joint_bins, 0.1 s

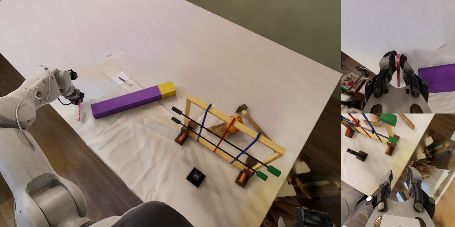R joints 38 0 -17 -130 5 12 56, 413 -254 212, 61 36 -70, 50 -87 0, 38. L joints -62 -15 105 -56 -48 4 -45, 279 774 27, 15 21 -97, 77 -64 -2, 8. Camera 177 17 868, 38 33 -86, 66 -75 0

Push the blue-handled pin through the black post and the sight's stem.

128 128 128 128 128 128 128 81 106 115 150 111 129 123 132 0
